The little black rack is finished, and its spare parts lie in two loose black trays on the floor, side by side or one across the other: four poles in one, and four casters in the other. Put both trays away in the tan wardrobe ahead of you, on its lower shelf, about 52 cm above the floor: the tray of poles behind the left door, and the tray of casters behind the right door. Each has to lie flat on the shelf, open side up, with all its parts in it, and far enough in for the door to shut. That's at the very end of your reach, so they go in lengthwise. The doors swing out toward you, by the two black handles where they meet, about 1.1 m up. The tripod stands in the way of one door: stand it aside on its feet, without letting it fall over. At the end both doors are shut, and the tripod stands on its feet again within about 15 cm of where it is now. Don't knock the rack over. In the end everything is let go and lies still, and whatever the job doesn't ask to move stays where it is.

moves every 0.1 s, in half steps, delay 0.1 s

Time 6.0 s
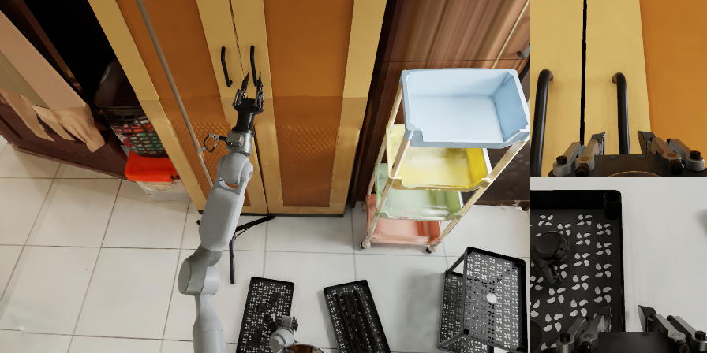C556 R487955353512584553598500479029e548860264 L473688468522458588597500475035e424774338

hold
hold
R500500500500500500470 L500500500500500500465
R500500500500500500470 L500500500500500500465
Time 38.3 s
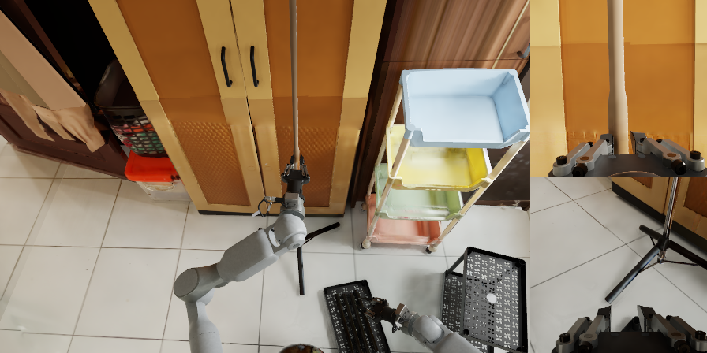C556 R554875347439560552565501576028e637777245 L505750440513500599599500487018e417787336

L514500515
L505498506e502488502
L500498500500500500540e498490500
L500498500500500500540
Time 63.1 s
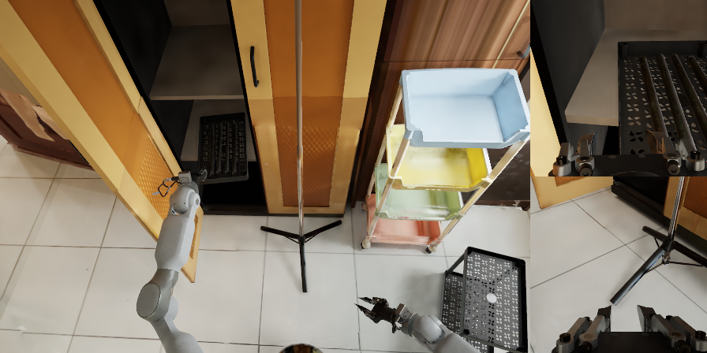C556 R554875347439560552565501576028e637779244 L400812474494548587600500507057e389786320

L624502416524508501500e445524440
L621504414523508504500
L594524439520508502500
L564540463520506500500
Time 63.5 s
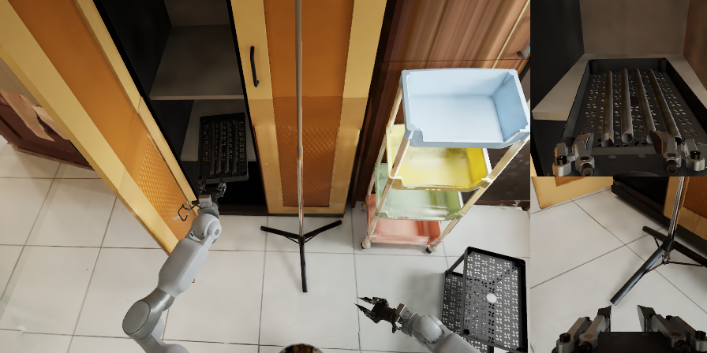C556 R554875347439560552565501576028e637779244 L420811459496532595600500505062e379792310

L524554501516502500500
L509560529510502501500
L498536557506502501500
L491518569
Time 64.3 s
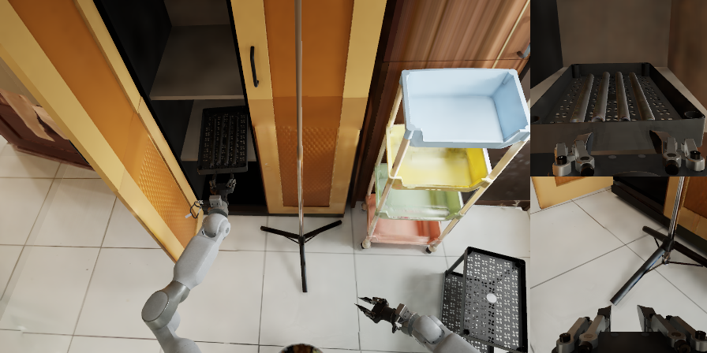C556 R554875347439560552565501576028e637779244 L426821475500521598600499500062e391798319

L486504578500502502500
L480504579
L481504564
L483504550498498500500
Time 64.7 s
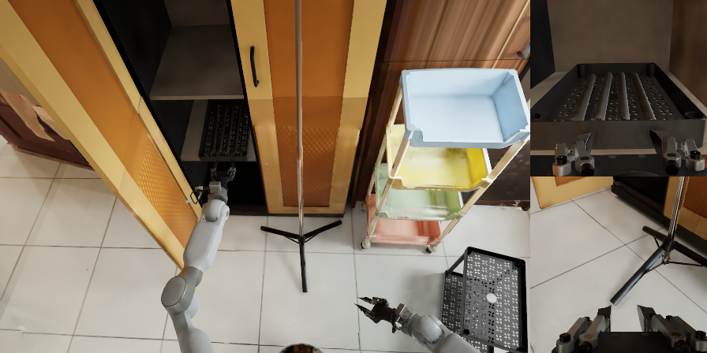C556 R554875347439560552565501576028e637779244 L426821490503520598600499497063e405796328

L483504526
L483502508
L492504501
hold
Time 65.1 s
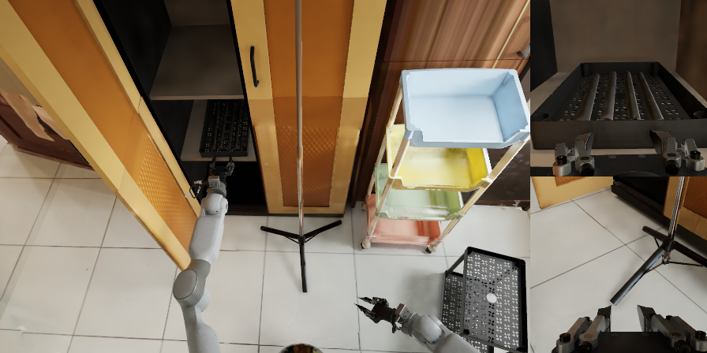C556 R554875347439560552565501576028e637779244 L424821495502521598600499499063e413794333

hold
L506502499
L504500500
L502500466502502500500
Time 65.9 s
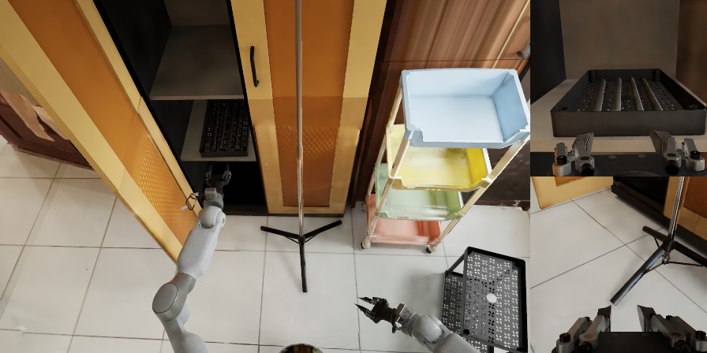C556 R554875347439560552565501576028e637779244 L421820481502512599600499498063e395799322

L537472411550514495500
L529474412552514494500
L512480406552512494500
L488480387546512495460e471548437
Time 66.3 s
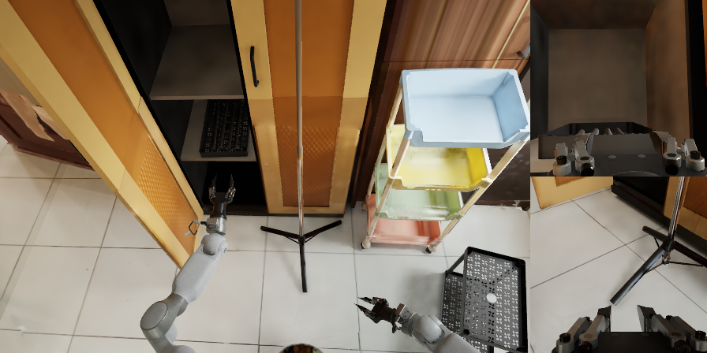C556 R554875347439560552565501576028e637779244 L428813461511475596599499488063e384808308

L470486373538514496460e461544420
L441488370526512495460
L436490374516510496467
L426490377508508497479
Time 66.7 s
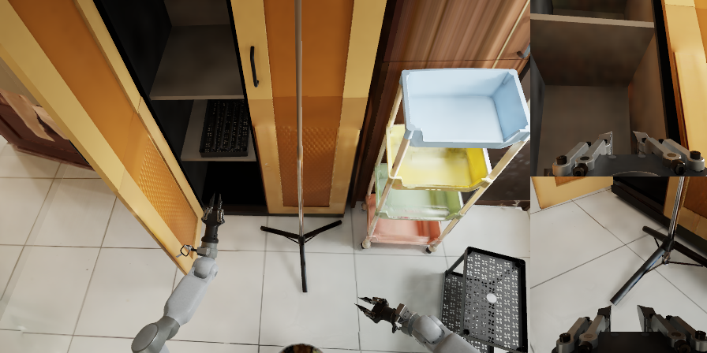C556 R554875347439560552565501576028e637779244 L421811435520453586598500478014e377816291

L420490378504508498493e465528363
L418488380502508500500e471514364
L418492380502508498500
L417492380502508500500
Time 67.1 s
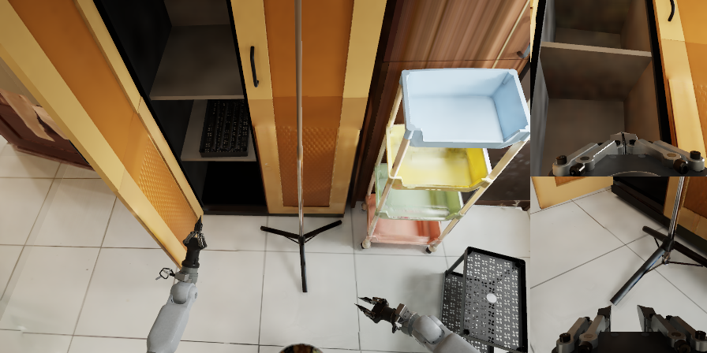C556 R554875347439560552565501576028e637779244 L406811410525451583596500471000e371822264

L420492380500508500500e493490380
L419494382500508500500e500486385
L419494382502508500500
L397496407
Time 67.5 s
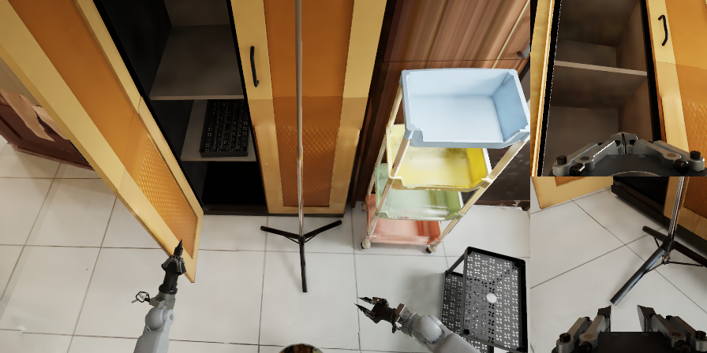C556 R554875347439560552565501576028e637779244 L390810385531450581593500464000e369819242

L382498430500504502500e521514451
L373498480e528546499
L365500515
L418498561
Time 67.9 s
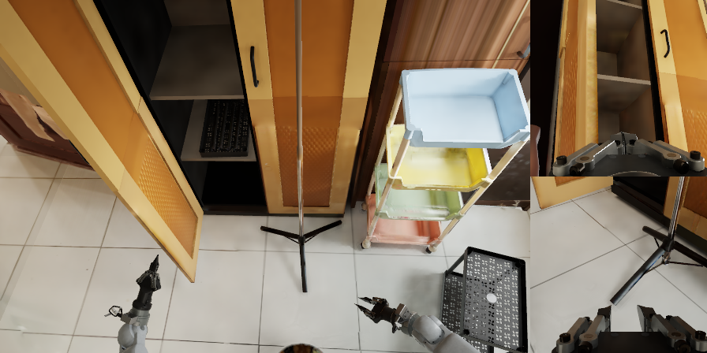C556 R554875347439560552565501576028e637779244 L368811375535450579592500460000e371821236

L466506590e516540591
L527500586496498500500e525542562
L550488567
L595470540494498501500
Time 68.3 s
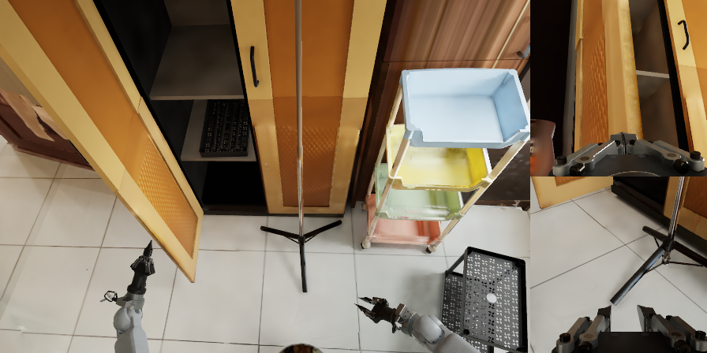C556 R554875347439560552565501576028e637779244 L364811390532451581593500463000e373827249

L619458521490498503500
L640448515490502505500e504500465
L639440521492502505500e508508485
L626436530492498503500
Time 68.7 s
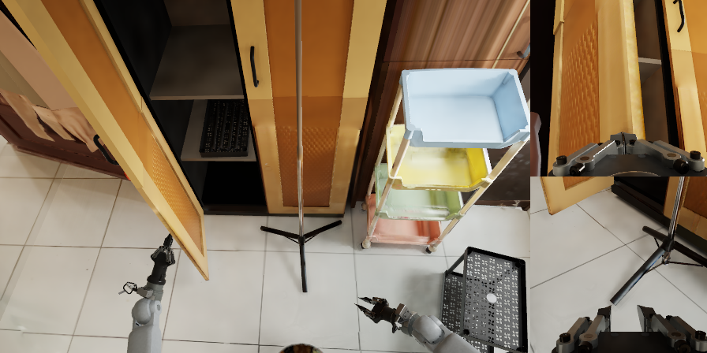C556 R554875347439560552565501576028e637779244 L386805397531459586594500466000e373826246

L625440539490500505500
L626438547490500505500
L619440553490498505500
L613440560490500503500
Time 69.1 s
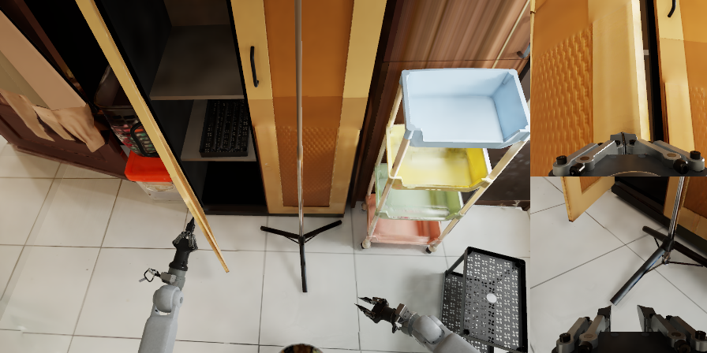C556 R554875347439560552565501576028e637779244 L409794407529467590595499469000e373826252

L608442567490500503500
L597442576490498505500
L593444582490496503500
L582444590490496503500e558512626
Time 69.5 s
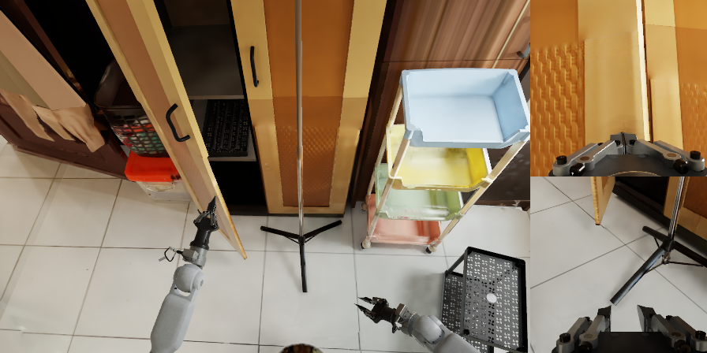C556 R554875347439560552565501576028e637779244 L429784422528476593596500471000e377827272

L575448594488498503500
L559446602488496503500
L554448607488494503500
L545452614488494503500
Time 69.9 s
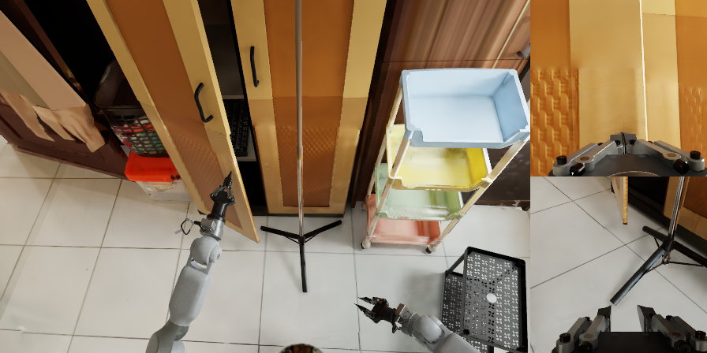C556 R554875347439560552565501576028e637779244 L444773442526485595596500474000e389826298

L537452617488494501500
L519458605488494501500
L514466591488496501500e542426574
L505474580488496503500e531426559
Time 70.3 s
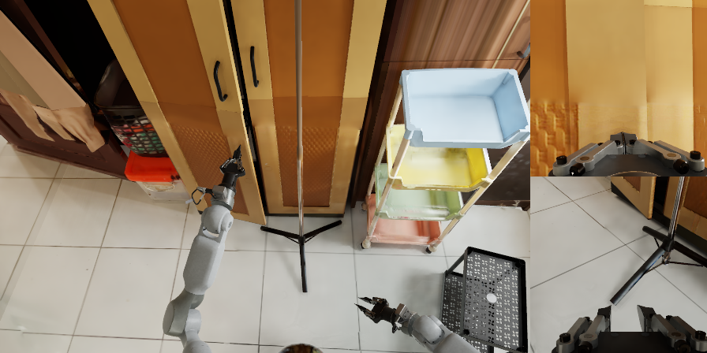C556 R554875347439560552565501576028e637779244 L452763463523493597597500477000e403815319

L504474574490496503500
L502486552494496501500
L498498534
L496506517e499484506
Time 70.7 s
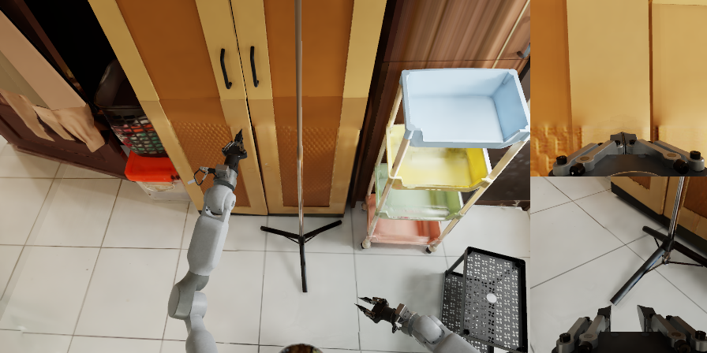C556 R554875347439560552565501576028e637779244 L453758475521498598598500479000e409804328

L496502504e492488501
L494500501
L494500501
hold
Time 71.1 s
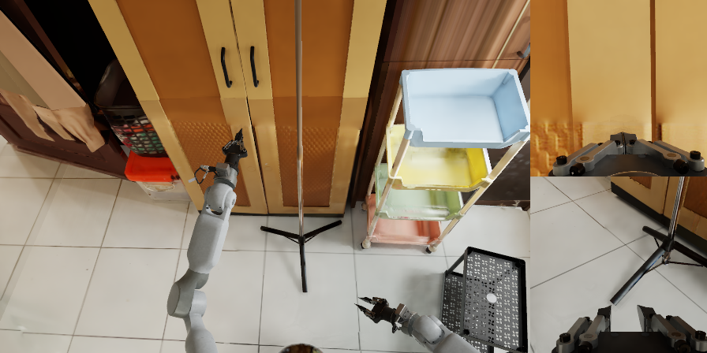C556 R554875347439560552565501576028e637779244 L454759476521498598598500479000e409802328

hold
hold
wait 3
L495500468
L489500437
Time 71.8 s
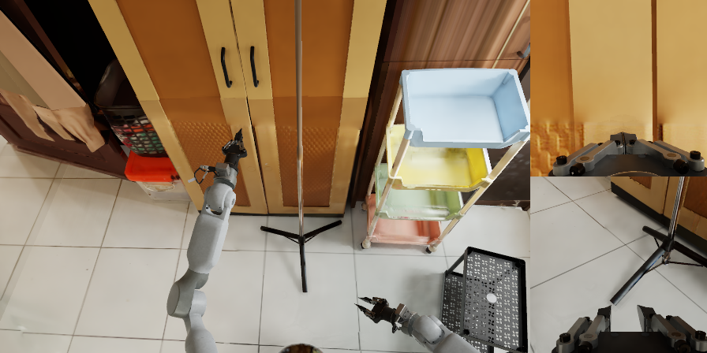C556 R554875347439560552565501576028e637779244 L453759476521498598598500479000e407803327

L511494400502500500540
L537486377502500500540e451538453
L583480380504500502540e479528472
L609478396506496503540
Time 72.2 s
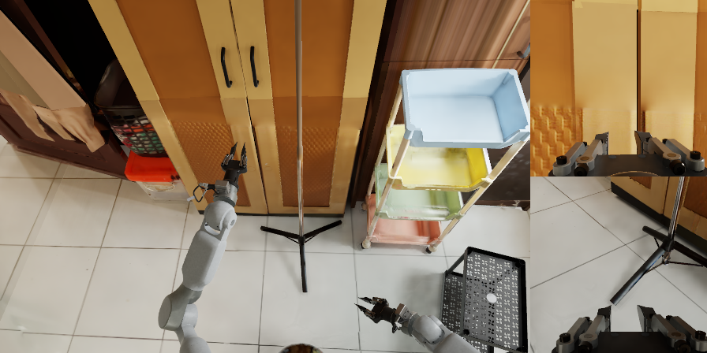C556 R554875347439560552565501576028e637779244 L454759457518499598598499482034e401810321

L634484405504500500529
L631482409504504500517e534504518
L621476414502506500500e524484521
L621474414500510502500
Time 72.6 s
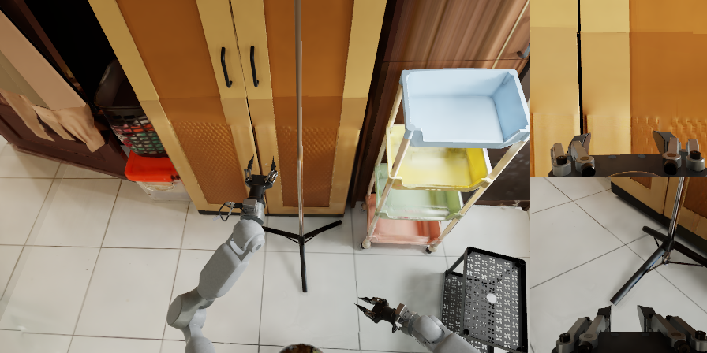C556 R554875347439560552565501576028e637779244 L477756439516497599599499484069e407813322

L620472418500514500500
L611474426498514500500e535476528
L579480447498510500500e513462523
L552480462500506502500
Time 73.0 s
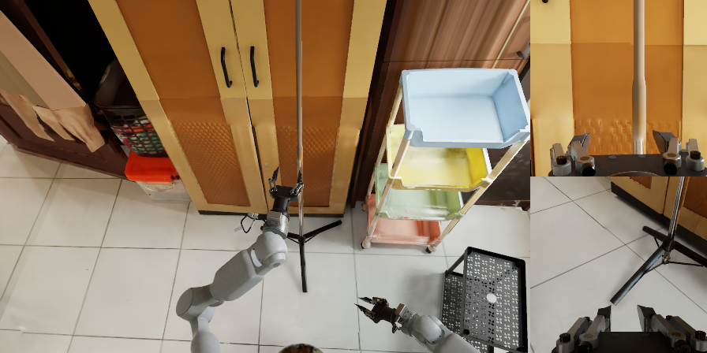C556 R554875347439560552565501576028e637779244 L498751424523498597597499477069e414810327

L526496481
L513498491e496492502
Le490492501
hold
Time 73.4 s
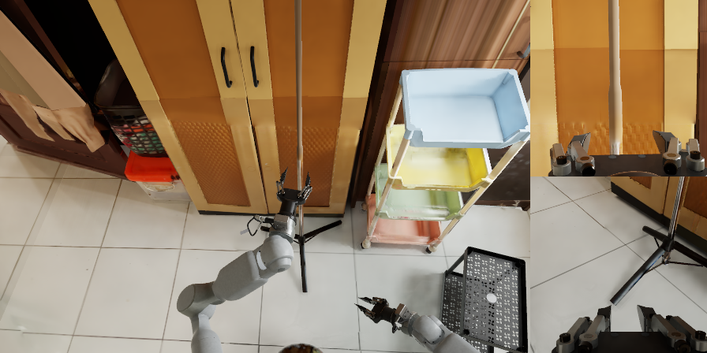C556 R554875347439560552565501576028e637779244 L503750421525499597597500475069e415807329

hold
hold
L506500521
L511500545
L514502571e496450517
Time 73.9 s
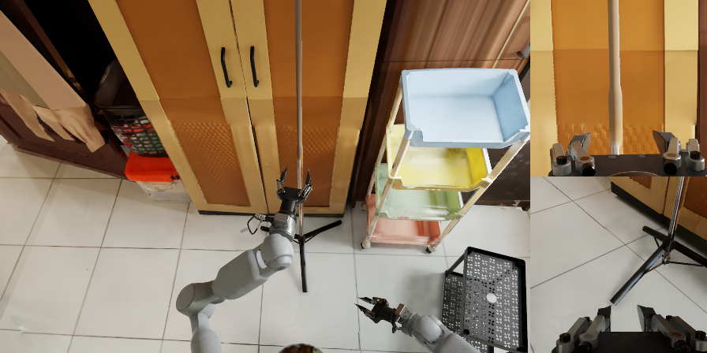C556 R554875347439560552565501576028e637779244 L503750423525499597597500475069e415805330

L517502583e494438521
L508502572
L504506554
L508504535e499468508
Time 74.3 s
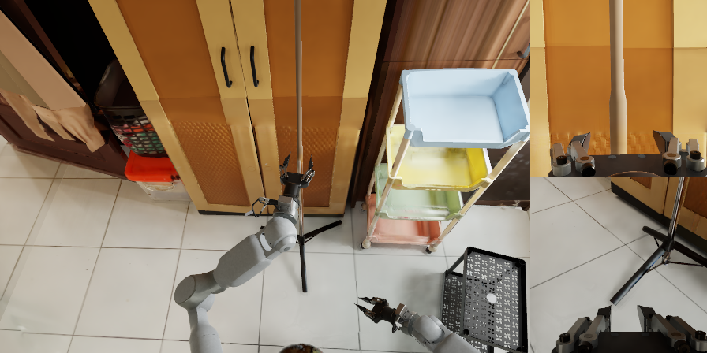C556 R554875347439560552565501576028e637779244 L506750437525499597597500475069e415796333

L507500529e495464507
L502500518500500502460
L499502508500500500460
L500502502500500500460
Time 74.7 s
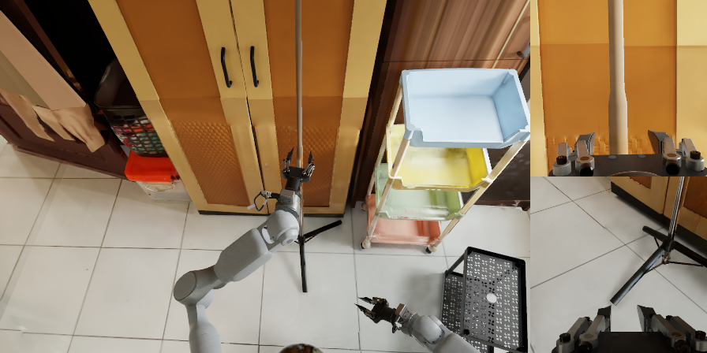C556 R554875347439560552565501576028e637779244 L508750441525499597597500475049e416792334

L500500502500500500461
L500502502500500500472
L498502502500500500483
L498502500500500500483
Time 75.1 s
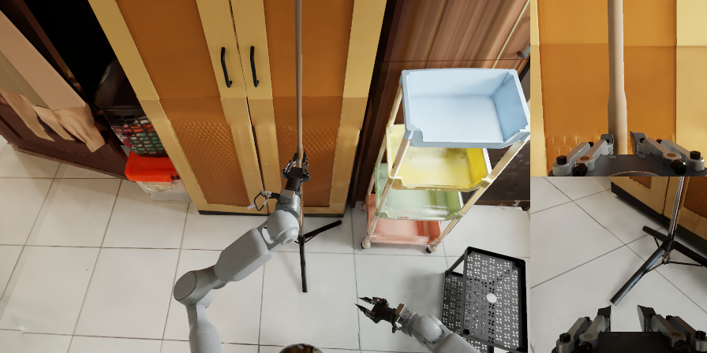C556 R554875347439560552565501576028e637779244 L508750441525499597597500475018e415792334

L500500500500500500483
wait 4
L482490486
L465480474
L443462480
L433446493e440456482
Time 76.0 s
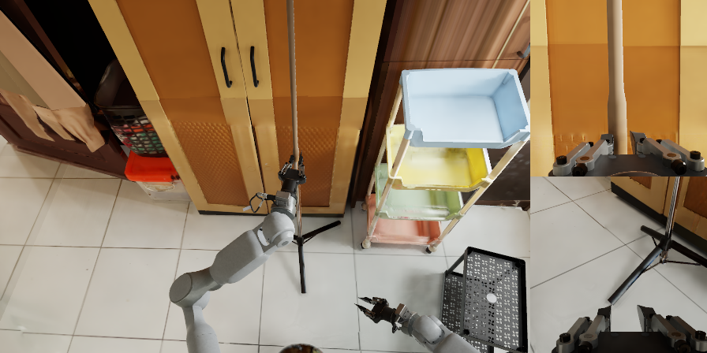C556 R554875347439560552565501576028e637779244 L503750439526500597597500474017e411791332

L406448502e418454469
L388454504508500499490
L376472506
L372474508
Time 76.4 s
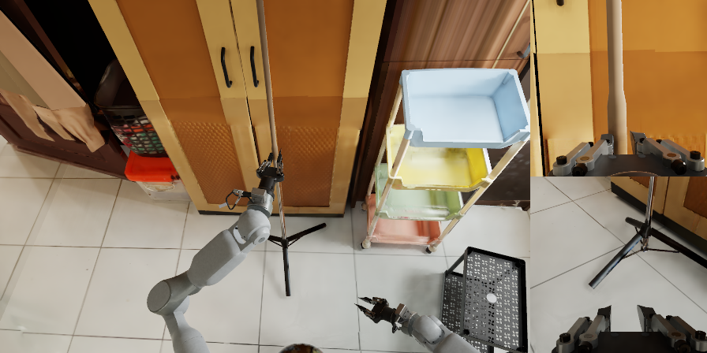C556 R554875347439560552565501576028e637779244 L484747441526501597597501474017e396786325

L372470506
L374470506506498497490e427474438
L370470508506498497490e433472437
L370470508
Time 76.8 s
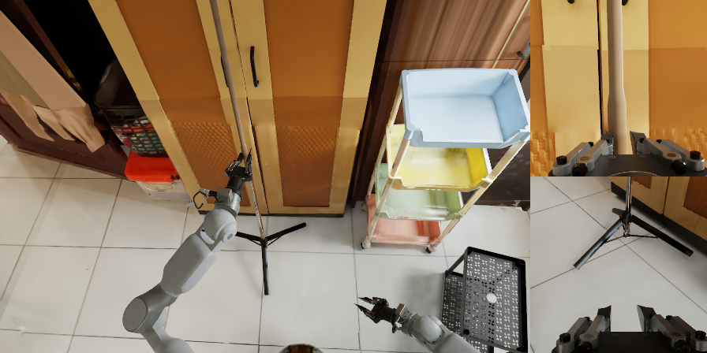C556 R554875347439560552565501576028e637779244 L459747443526501597597500474017e381784313

L368470510
L366468511506498497490
L372468510506498497490
L376470509506498497490
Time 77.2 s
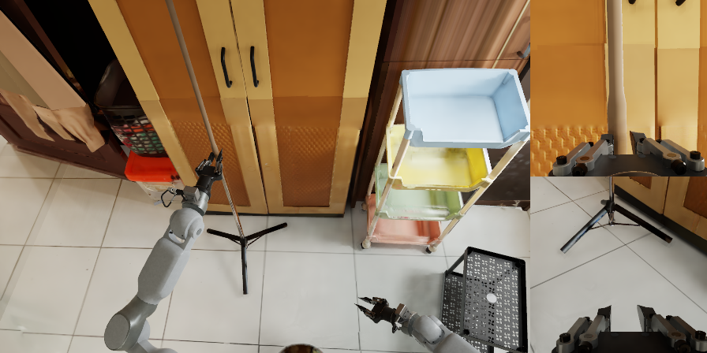C556 R554875347439560552565501576028e637779244 L434747445527502596596500473017e371782302

L404484506506498497490
L428494504506498497490
L471500507506500497490
L491500513
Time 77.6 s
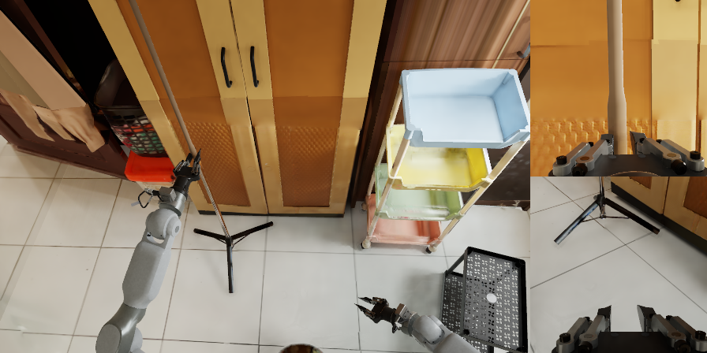C556 R554875347439560552565501576028e637779244 L416749447526501597597500474017e367781297

L512502517
L522506520
L520504514
L511502505
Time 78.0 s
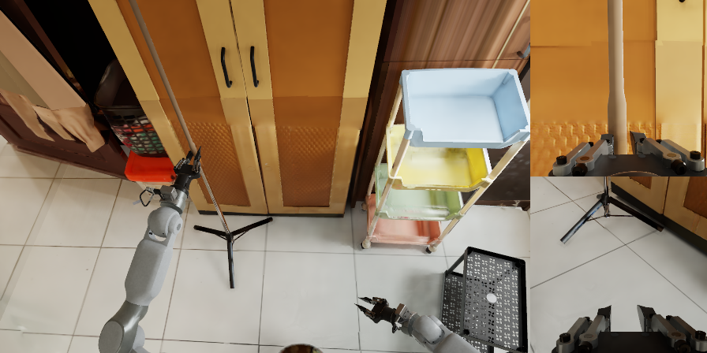C556 R554875347439560552565501576028e637779244 L417749450525498597597500475017e368782298

L504502502500500500540
L502502502500500500540
L502502500500500500540
L504500500500500500521
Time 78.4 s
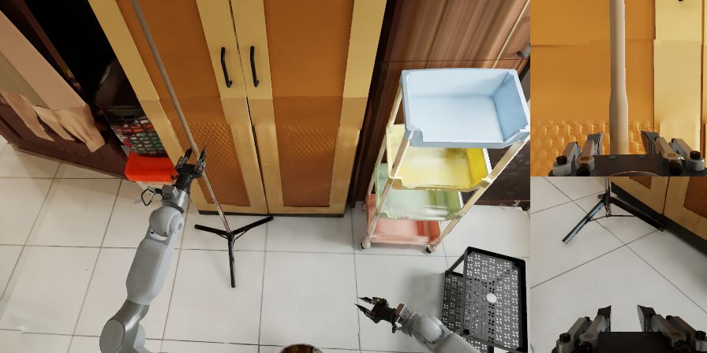C556 R554875347439560552565501576028e637779244 L418750451525498597597500475049e369782299

L504500500500500500508
hold
hold
hold
